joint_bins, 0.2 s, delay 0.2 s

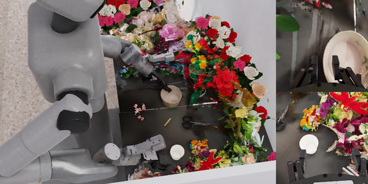R joints -58 14 0 -127 9 14 -1, 262 -225 207, 81 11 -58, 13 -99 -1, 70. L joints 17 9 7 -79 -29 23 -10, 363 164 28, 64 -33 -69, 0 -90 44, 22. Camera 106 -642 1410, 7 50 -86, 99 -14 0

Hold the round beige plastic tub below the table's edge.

128 128 128 128 128 128 128 255 128 128 128 128 128 128 128 0
